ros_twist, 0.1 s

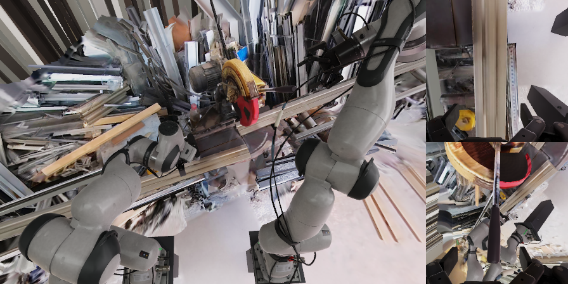R 472 -349 659, -10 79 -61, -52 -56 -64, 89. L 362 126 216, 3 0 -100, -96 -28 -3, 89. Camera -102 -4 1266, 49 -3 -87, -6 -100 0

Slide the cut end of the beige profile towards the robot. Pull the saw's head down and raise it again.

right_twist: {linear: {x: 0.000, y: 0.000, z: 0.000}, angular: {x: 0.00, y: 0.00, z: 0.00}}
right_gripper: {position: 0.089}
left_twist: {linear: {x: 0.000, y: 0.000, z: 0.000}, angular: {x: 0.00, y: 0.00, z: 0.00}}
left_gripper: {position: 0.089}
